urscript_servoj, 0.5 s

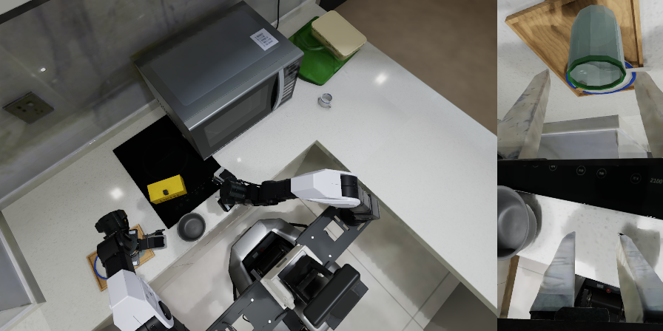R joints 45 125 -77 2 -10 37, 373 11 97, 58 32 -75, 17 -95 -27, 35. L joints -4 135 -105 53 15 116, 425 355 86, 17 29 -94, -87 49 -1, 68. Camera 164 69 926, 26 -23 -94, -66 -75 0
servoj([0.7833, 2.1884, -1.3438, 0.0415, -0.1772, 0.6462]) # right
rq_move(166) # right
servoj([-0.0779, 2.3511, -1.8329, 0.9261, 0.2537, 2.0235]) # left
rq_move(84) # left

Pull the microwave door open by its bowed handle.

servoj([0.6793, 2.0564, -1.1401, -0.1005, -0.1946, 0.5528]) # right
rq_move(161) # right
rq_move(83) # left
